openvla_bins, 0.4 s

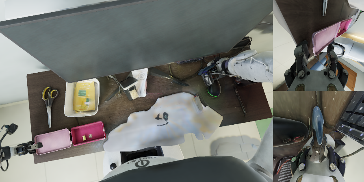R 401 -128 927, -19 -8 98, -45 -88 -16, 30. L -470 261 833, 69 -3 72, 68 -30 -67, 60. Camera 902, 0 -19 -98

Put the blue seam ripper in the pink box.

128 126 130 128 128 128 63 128 128 128 128 128 128 126
